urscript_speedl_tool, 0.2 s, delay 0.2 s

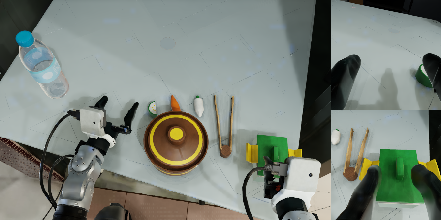R 227 581 163, 10 47 88, 99 1 -12, 31. L -111 622 318, 34 12 93, 93 -17 -32, 71. Camera 681, 0 90 44, 100 0 0

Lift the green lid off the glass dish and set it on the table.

speedl(in_tool([-0.019, 0.000, 0.043, 0.00, 0.00, 0.00]), a=5) # right
rq_move(144) # right
speedl(in_tool([0.000, 0.000, 0.000, 0.00, 0.00, 0.00]), a=5) # left
rq_move(0) # left
